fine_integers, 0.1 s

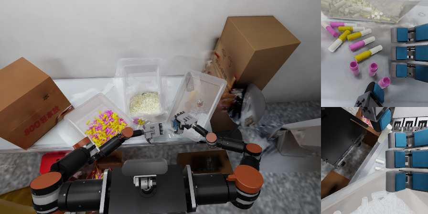R 437 -187 176, -34 24 -91, -94 -8 33, 3, tips -100 -73 130, -86 -90 120, -54 -96 104, -29 -110 98. L 484 -17 34, 45 30 -84, 64 -76 7, 26, tips -101 68 134, -94 106 130, -66 120 127, -38 131 119. Camera -103 -37 1370, 53 -4 -84, -5 -100 1
43742,-18666,17565,21713,-20785,-6473,275,-9958,-7317,13023,-8551,-9035,12021,-5448,-9560,10423,-2929,-10986,9836,48354,-1657,3387,-27106,-10172,-8376,2584,-10074,6849,13364,-9359,10643,13024,-6633,12001,12720,-3832,13144,11944

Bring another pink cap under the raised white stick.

43738,-18654,17579,21703,-20793,-6493,170,-9926,-7311,13028,-8527,-8996,11984,-5434,-9535,10388,-2921,-10969,9811,48448,-1871,3087,-27124,-10204,-8294,2826,-10014,6872,13348,-9319,10579,12980,-6597,11937,12675,-3796,13074,11885
